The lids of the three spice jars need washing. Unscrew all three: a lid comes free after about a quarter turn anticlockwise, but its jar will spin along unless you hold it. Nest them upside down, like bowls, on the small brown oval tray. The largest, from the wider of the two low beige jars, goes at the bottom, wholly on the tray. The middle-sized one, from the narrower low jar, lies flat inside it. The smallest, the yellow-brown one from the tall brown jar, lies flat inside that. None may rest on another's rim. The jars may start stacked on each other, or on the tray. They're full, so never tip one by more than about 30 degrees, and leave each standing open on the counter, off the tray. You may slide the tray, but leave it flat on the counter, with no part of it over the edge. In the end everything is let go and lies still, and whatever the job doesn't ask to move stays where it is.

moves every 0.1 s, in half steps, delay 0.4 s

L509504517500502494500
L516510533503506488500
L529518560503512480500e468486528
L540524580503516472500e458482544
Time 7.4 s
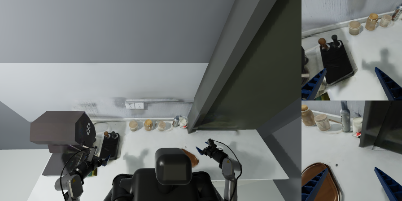C548 R617761355466560573591500542101e617735246 L415732329530559575594496465101e418722229

L549536593497520474500
L553536603493522478500
L556536607491524487500
L554538607490524493500
L553540603490522503500e469474627
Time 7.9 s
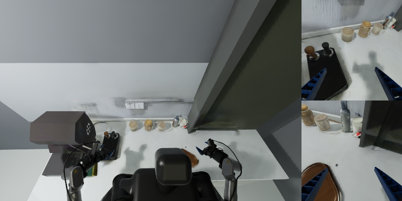C548 R617761355466560573591500542101e617735246 L421736343546551573588482457101e412720238

L549540599487520509500e481468625
L549544597487518519500
L551546601489516525500
L551542601492514532500
L549544597494510534500
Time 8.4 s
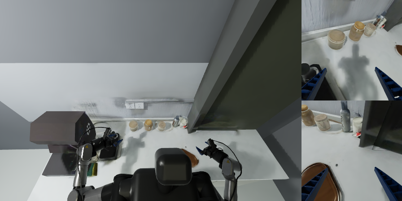C548 R617761355466560573591500542101e617735246 L435747369562554557577471443101e403718268

L547542589496506534500
L544538580498504534500
L535526562501502528500
L528518544501502520500
L513508523501500510500
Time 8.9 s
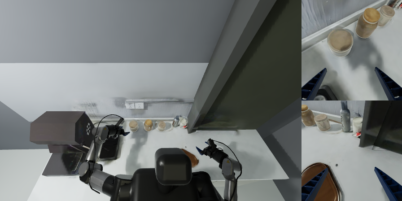C548 R617761355466560573591500542101e617735246 L446760394551574545576486437101e408714299

L506500506
hold
hold
hold
hold
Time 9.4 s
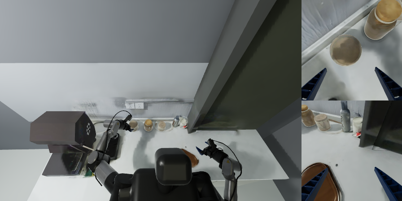C548 R617761355466560573591500542101e617735246 L452765406537582544577500436101e417712312

L498508508
L499516514
L505530524
L508540534
L512542535
L518536531
L523524525
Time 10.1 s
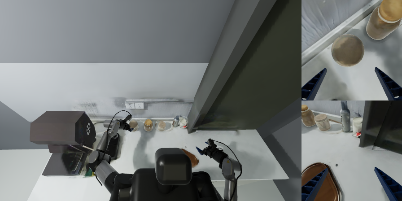C548 R617761355466560573591500542101e617735246 L451768408536582545577500437101e419713314

L523518521
L519508519
L517504517
L513500515
L512500509
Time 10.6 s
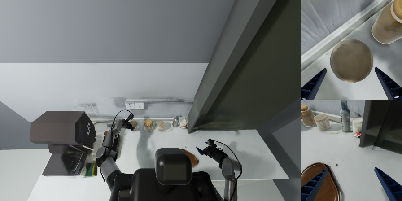C548 R617761355466560573591500542101e617735246 L454777415536582545577500437101e427715320

L508500504
L506500502
L504500502500502498483
L504500500500502498483
L504500500500500500489
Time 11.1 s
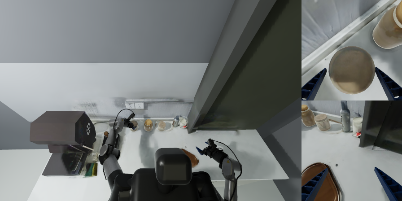C548 R617761355466560573591500542101e617735246 L457778418536582545578500437101e432714323

L504500500500500500490
L504500500500500500490
hold
hold
hold
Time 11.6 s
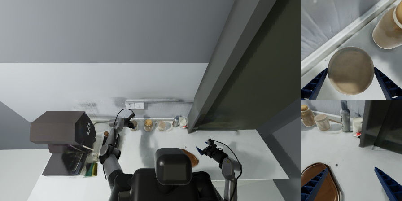C548 R617761355466560573591500542101e617735246 L457778418537582545577500436096e432714324

hold
L502492498
L502486498
L507482474500506500490
L512478455500510500490
L522488421500518500490
L527494401502520500490
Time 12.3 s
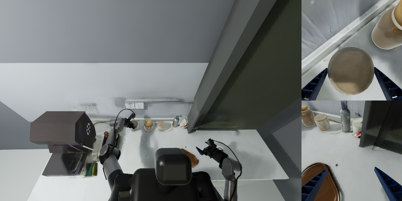C548 R617761355466560573591500542101e617735246 L458777418537582544577500436096e431714323

L530500393500520500490
L527500397500520500490
L527498401500520500490
L527498401500520500490
L527502405500520500490
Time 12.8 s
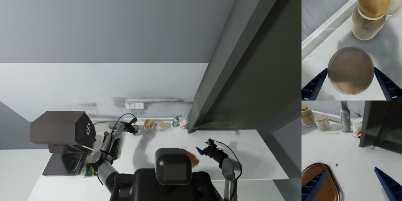C548 R617761355466560573591500542101e617735246 L464775400542582539568500427096e420718311

L527504409500518500490
L517510441500512500490
L508514470e499516478
L500510492e503516488
L504506498
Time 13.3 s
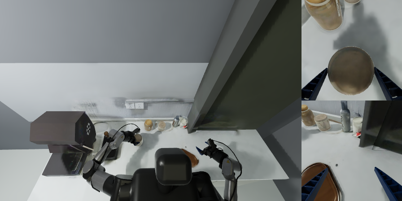C548 R617761355466560573591500542101e617735246 L472775375549582530554500416096e410719297

hold
hold
hold
hold
L498498502500500500514
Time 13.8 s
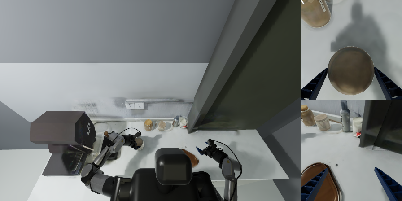C548 R617761355466560573591500542101e617735246 L473778368550582528550500414096e409721292

L498498502500500500507
L500500500500500500505
hold
hold
hold
R482502501502496504500 L494488498
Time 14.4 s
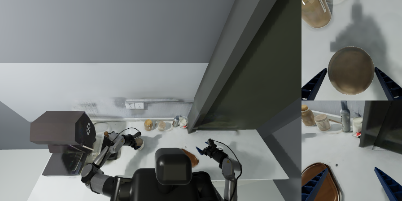C548 R617761355466560573591500542101e616736246 L473778369550582529551500414100e409721292

R462504502506492506500 L490478493
R424508504511484513500 L484466491506514504500
R394508506513476519500e472522499 L481460489510526509500
R383510508513476521500e470522502 L484468495517544515500
R388512506513478519500 L492478500525562519500
R382514506515478519500 L496486502527570519500
R377514508515478521500 L496488502529576522500
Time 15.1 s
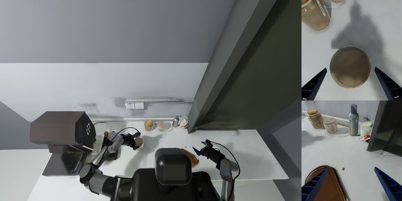C548 R607762355457554572587503550101e613738246 L472773367551582527544503410101e407719292

R373516507513478521500 L498490502531578522500
R373516507511480517500 L500490502529578522500e502464532
R373516507511482517500 L498490502527578521500e502460534
R375518507511482515500 L494490506529578522500
R381520508509482513500e477514523 L496492504527574517500
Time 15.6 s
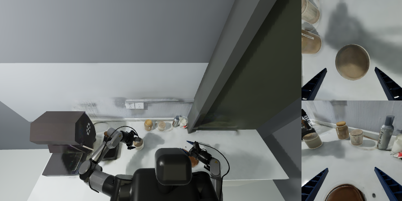C548 R577765357435536567573508568101e603746248 L470768367550585517481530406101e407714298

R385518508507482510500e489510525 L498492502523572517500
R382524504506482506500 L500494502523574517500e509468528
R376522505508482506500 L500494504525578517500e509464528
R372522505508482506500e478512543 L494496504523580519500
R373524507506484502500e485508549 L496496502521582519500
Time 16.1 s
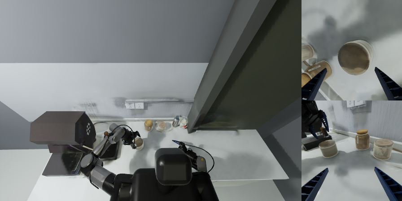C548 R546770359421520558560509579101e592751254 L470766367542591506420540455101e409707305

R376530503506482498500 L500498502521582517500
R374528503508482496500 L498498504519582517500e515472525
R386524506506484496500e475504561 L498500502517584519500e517468527
R398518505506484496500e485500563 L494498504517582519500
R436514501504488496500 L494500504513580519500
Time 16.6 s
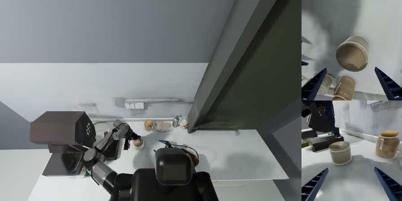C548 R515777361413515546547505588101e586754264 L470765368529596500409527532101e413702312

R468506502 L498502502511578517500
R488502501e519496517 L500502502509578517500e521474523
R494498500e529494516 L498502502507578518500e521468523
R500504498 L498500504505558514500
L498500504503538510500
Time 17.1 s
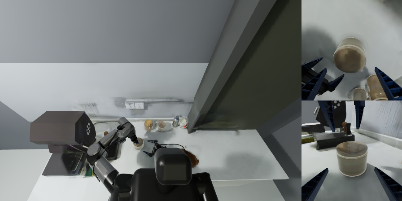C548 R492783361408516536537500593101e580755276 L469765368512599499457506590101e417697318

L498500500500518504500
Re514498507 L500500500e502486502
Re514498507 Le500486502
L494498502
L496498500
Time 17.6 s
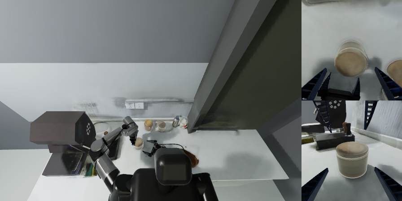C548 R491783362408515536537500593101e582755278 L469766369501600501509499600101e421693322

L496500500
hold
hold
R490502503 L498510500
R478504509 L498520500
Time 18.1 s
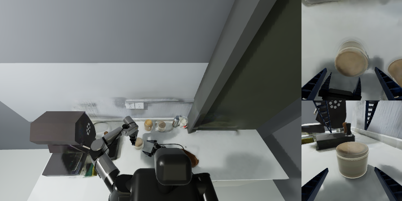C548 R491783362408515536537500593101e583754280 L469766369501600500510500599101e422692323

R457504518 L500538500
R445504523e474494545 L504552500500500502500e510498507
R447504521e480492545 L508550496e512492509
R455506516 L506536498
R472502509 L514520499
R480496505 L518510497
R492500502e507494514 L516506497e512482509
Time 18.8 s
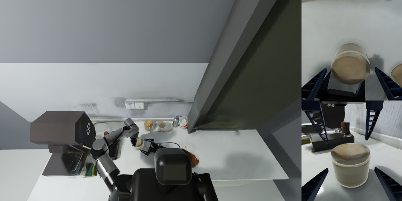C548 R483784366408515537537500593101e579754285 L470774369500600501510499599101e423693323

R496498500e515494515 L512502499e512476509
hold
hold
R498498500502500498485 L500500500500498500484
R498498500502500498485 L500500500500498500483
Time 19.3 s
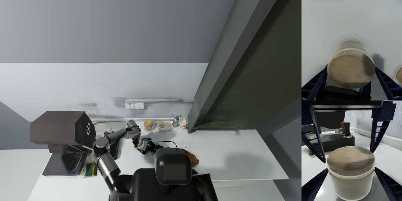C548 R477785368408515537537500593101e577753290 L474778369500600500510500599101e425693325

R498500500500498500490 L500500500500500500490
R498500500500498500490 L500500500500500500490
R500498500500500500490 L500500500500500500490
R500498498 L500500500500490500490
R498500498 L500500500500478500490
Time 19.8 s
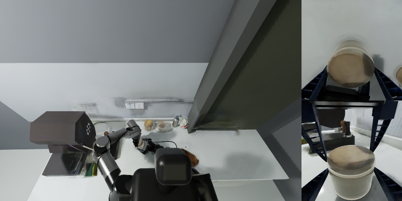C548 R477785368408516536537499593097e578752291 L474778369500600500510500600095e426691326

L500500500500458500490
L500500500500442500490
Re509496511 L500498500500430500490e500488500
Re511494513 L500498500500422500490e500486502
L502498500500416500490
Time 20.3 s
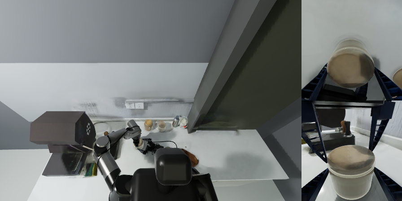C548 R477785368408516536536499593097e579752291 L474778369499600500497500600095e426691326

L502498500500412500490
L502498500502412500490
L502498500502412500490
L502498500500416500490
L502498500500422500490
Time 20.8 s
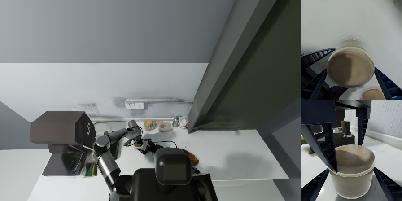C548 R477785368408516536537499593096e580752292 L473778369499600500430500572095e426689326

Re511494511 L502494500500446500490
Re511494513 L502488500500470500490
L502484500500486500490
L502482500e502472502
L502486500e502476500
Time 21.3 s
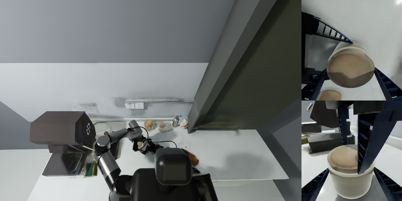C548 R477785368408516536537500593096e580751293 L474778369499600500400499502095e427689326

L496494502
hold
hold
R500498500500500500514
R500498500500500500506
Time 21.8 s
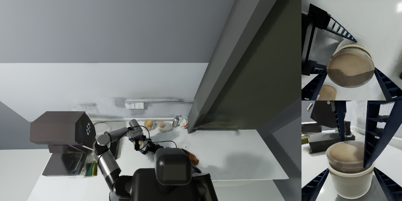C548 R477785367408516536537499593096e581751294 L474775369500600500400500492095e428686327

hold
hold
hold
hold
L502494500
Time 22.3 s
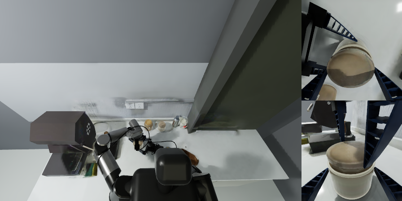C548 R477785367408516536536499593100e582751294 L474775368499600500400499492095e427686327

L502488500500500498490
R512494497 L518462499493504482490
R522488491 L534438498484506469490
R551476481 L554418499477502449490e487488489
R574464470 L570410494470504430490e490504493
R586444472500500508500 L570406498472502422490
R583428476497498516500 L572412496472500420490
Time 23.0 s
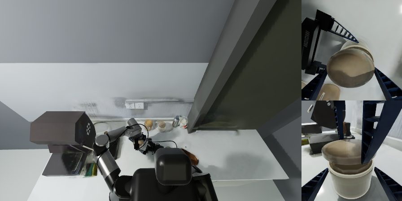C548 R478783367408515536537500593100e584750293 L477770367507600495400507495095e426685326

R583410488493500522500 L576418494476498417490
R580402494493500526500 L576422494478494415490
R578398496493500528500 L573426492482490415490
R580400496493500526500 L573430492485488413490
R580400496493498526500 L571436492486482415490
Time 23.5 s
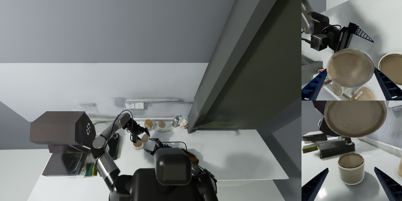C548 R497769362407508535536505593100e602747286 L495746365565570471425565490095e424690324

R580400496493498528500 L570440494488478417490
R578402496495498526500e519490473 L554452493491480435490
R576404496495496524500 L540466494493484452490
R558428499495498518500 L520480499495490474490
R538456500497500512500 L508496498496498492490
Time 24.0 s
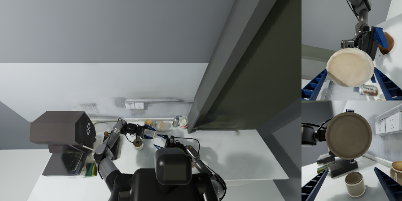C548 R517741360407487533531520593100e613742279 L514726364597499476495597476095e425712319

R516480497 L500496502
R506496500
hold
hold
hold
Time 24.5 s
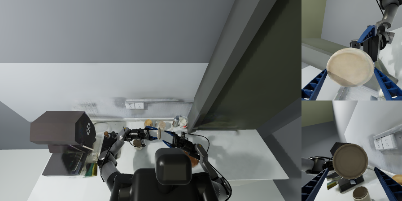C548 R531723359409473532524529593100e617740275 L521720362594471485524593473095e428725314

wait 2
R492500500
R484500501
R470500502
R460500506
R464494504
R474490505
R482486505
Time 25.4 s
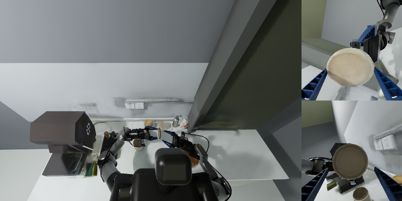C548 R529723360409473533525529592100e616740275 L521720362594470485525593473095e428725314

R486484505
R490486503
R494492504
R496498502
hold
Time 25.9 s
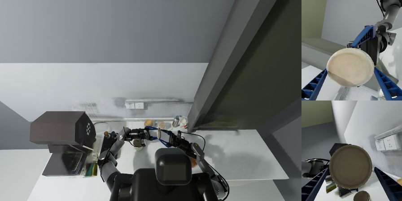C548 R523721362410473533524530592100e614741279 L521720362594470485525593473095e428725314

R498500500500498498481
R498500500500498498481
R500500498500500500487
R500502498500500500487
R500502498500500500487
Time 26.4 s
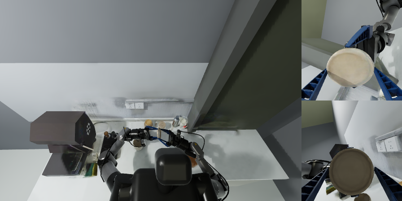C548 R522720362409472532524529593098e614741280 L521720362594470485525593473095e428725314

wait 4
L500500502500500500514
L500500502500500500507
L500500502502500500505
hold
hold
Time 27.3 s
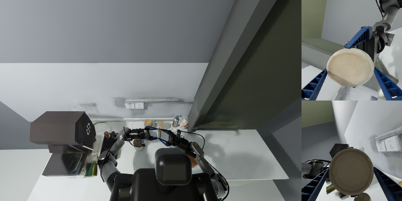C548 R522720362409473532524529593096e615741280 L521720362594470485525593472095e428725314

hold
R504500500500500498490 L488502501
R508502498500500496490 L476504503
R534516492501498484490 L468484506
R557528485501498476490 L466462506
R583540480504496466490 L478446503
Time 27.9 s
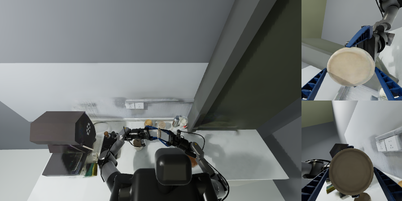C548 R522720362409473532524529593096e616740280 L521720363594470485525593473101e428725314

R595546475502494460490 L492440502
R607552478502494456490 L498460500
R612556474502492454490 L498482500
R614558474502492454490 L500496500
R614558474502492454490e529442481
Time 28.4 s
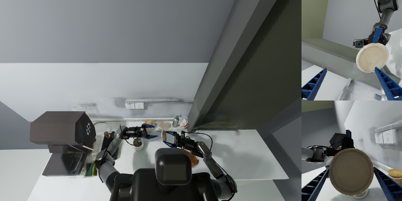C548 R534726358405491528526522594096e625731277 L515712364594470485525593473101e424722313

R609558476502490458490e521454489
R605554477502490460490
R599556479502490462490
R597554477500488464490
R597556477500488462490
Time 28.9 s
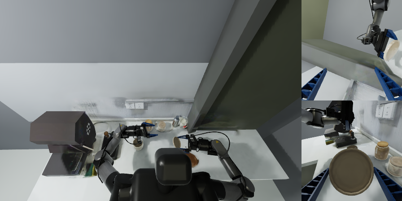C548 R562741350406529520523509597096e637713272 L514708363594470484525593473101e423720313

R599558477500486462490
R602560473500484462490
R601560475500484462490e507452516
R587558479498486468490e505456518
R577556480496488470490
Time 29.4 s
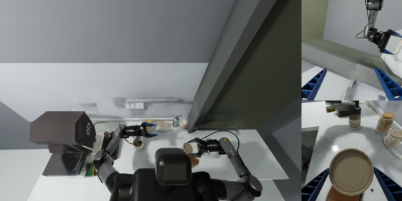C548 R588756344420559510513500599096e641702273 L514708363594470485525593473101e423719313

R543554486499492480490
R512550495501496488490
R492540498
R484528499e499502510
R490514501e500494508
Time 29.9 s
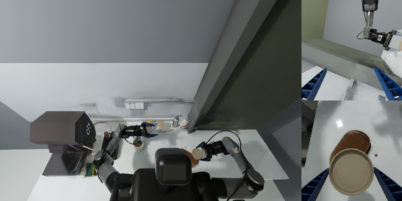C548 R610771338440580501500499600096e642695276 L514708363594470485525593473101e423719313

hold
R500496502
hold
hold
hold
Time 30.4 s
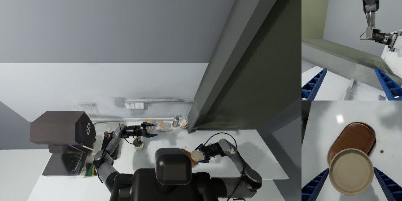C548 R609779337443582500498499600096e641696277 L514708363594470485525593473101e423719313

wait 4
R488504501
R476510501
R450520499
R428528500
R428534498
R440536499
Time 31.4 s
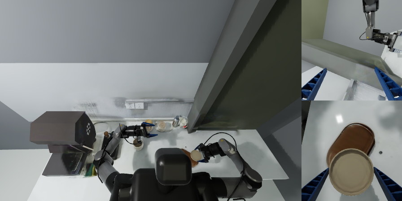C548 R607779337443582500499499600096e641696277 L514708363594470485525593473101e423719313

R458536500
R472532501
R486526499
R494520500
R498514502
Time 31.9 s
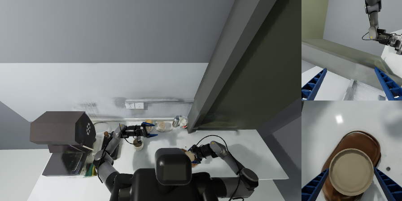C548 R593787337443582500499499600096e640702278 L514708363594470485525593473101e423719313

R498508502
R500504500
hold
R500502500500500500514
R498502500500500500506
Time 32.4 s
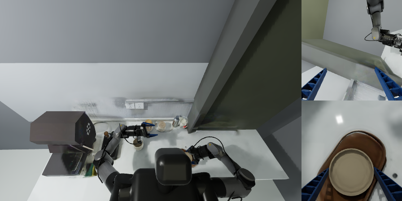C548 R590792337443582500499499600096e639706279 L514708363594470485525593473101e423719313

hold
hold
hold
hold
hold
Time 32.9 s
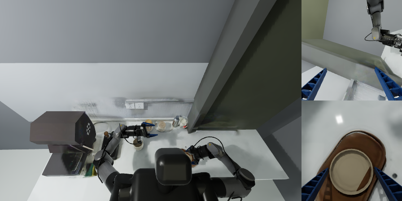C548 R590792338443582500499499600100e639706279 L514708363594470485525593473101e423719313

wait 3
R502492500
R506482500
R501464514504504506500
R495454528505506510500
R473462555513514521500
R454474580518522531500
R441482591520526537500
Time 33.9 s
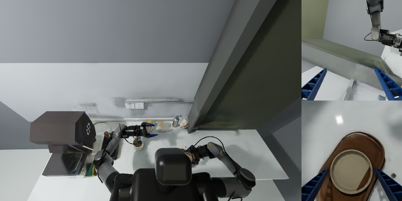C548 R590790338442581501499499600100e639706279 L514708363594470485525593473101e423719313

R437484597520528537500
R432486605520530539500
R428488608520530541500e435598517
R430492604516530539500e427594526
R433494601512528537500
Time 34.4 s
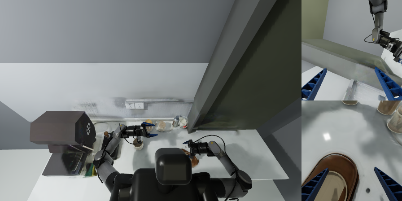C548 R580783355426564522518487598100e635715279 L514708363594470485525593473101e423719313

R435498599508526536500
R435498601506526536500
R435502601502526534500
R437502601500526532500
R452500574501518522500
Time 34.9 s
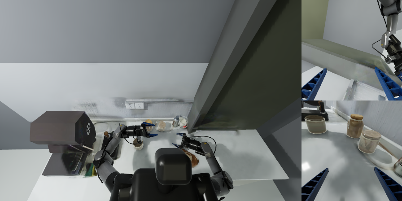C548 R563782381419532549547485587100e619736285 L514708363594470485525593473101e423719313

R470498546499510514500
R491498522500504508500
R498496508
R502498502
hold
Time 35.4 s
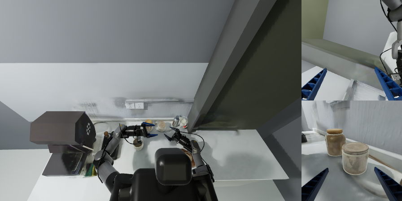C548 R548783403425512565566498575100e599744297 L514708363594470485525593473101e423719313

hold
R495498512
R489500521
R472500537
R460502546
R458498542
